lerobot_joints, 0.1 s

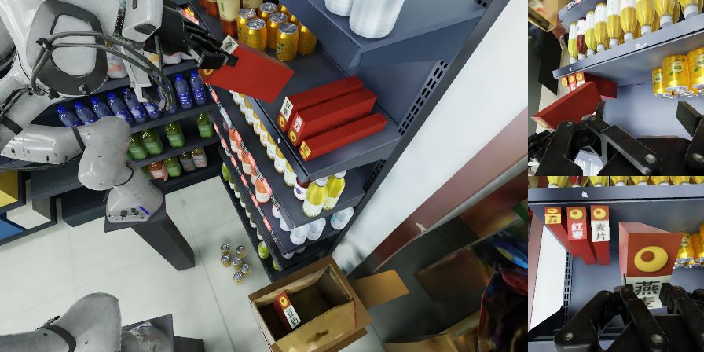R joints -1 -26 45 -101 -12 128 39, 400 166 203, 79 19 -59, -22 98 3, 35. L joints -12 -76 31 -133 -1 112 35, 287 423 158, 77 -37 -52, 43 90 -1, 88. Camera 353 -344 545, 13 52 -85, 97 -24 0
{"right_j1.pos": -1.1, "right_j2.pos": -26.4, "right_j3.pos": 44.5, "right_j4.pos": -100.8, "right_j5.pos": -12.1, "right_j6.pos": 127.5, "right_j7.pos": 38.9, "right_grip.pos": 40, "left_j1.pos": -12.3, "left_j2.pos": -75.8, "left_j3.pos": 30.8, "left_j4.pos": -133.4, "left_j5.pos": -1.0, "left_j6.pos": 112.4, "left_j7.pos": 35.1, "left_grip.pos": 99}

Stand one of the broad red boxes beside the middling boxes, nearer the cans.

{"right_j1.pos": -5.1, "right_j2.pos": -26.7, "right_j3.pos": 47.3, "right_j4.pos": -106.8, "right_j5.pos": -17.3, "right_j6.pos": 138.3, "right_j7.pos": 42.7, "right_grip.pos": 0, "left_j1.pos": -12.3, "left_j2.pos": -75.8, "left_j3.pos": 30.8, "left_j4.pos": -133.4, "left_j5.pos": -1.0, "left_j6.pos": 112.4, "left_j7.pos": 35.1, "left_grip.pos": 99}
